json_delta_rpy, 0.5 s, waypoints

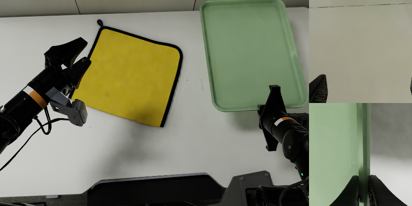R 228 -317 150, 57 -1 -82, -82 1 -57, 9. L 335 120 320, 72 -68 -14, -10 9 -99, 72. Camera 11 -16 962, 30 -2 -95, -6 -100 0

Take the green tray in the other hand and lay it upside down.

{"right": {"position": {"x": 7.7, "y": 55.6, "z": 74.6}, "rotation": {"roll": 0.0, "pitch": -8.1, "yaw": 24.7}, "grip": 0.00}, "left": {"position": {"x": -21.1, "y": -28.0, "z": -8.1}, "rotation": {"roll": 4.4, "pitch": -1.5, "yaw": -11.1}}}
